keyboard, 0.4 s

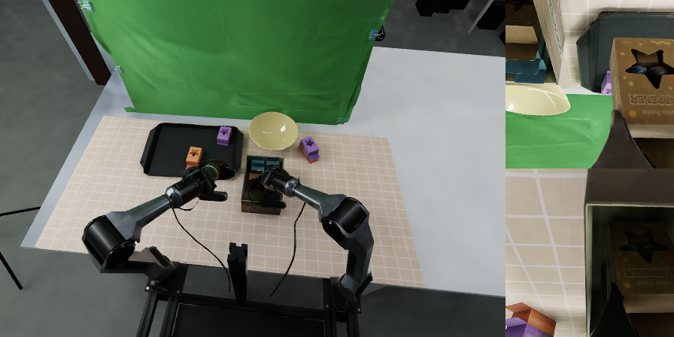R 90 900 500, 6 92 39, -100 3 9, 45. L -109 784 501, 6 74 67, -100 1 7, 45. Camera 982, 2 84 54, 100 -2 0

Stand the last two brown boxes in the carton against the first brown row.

R> a1 f4 w1 x1 L> x4
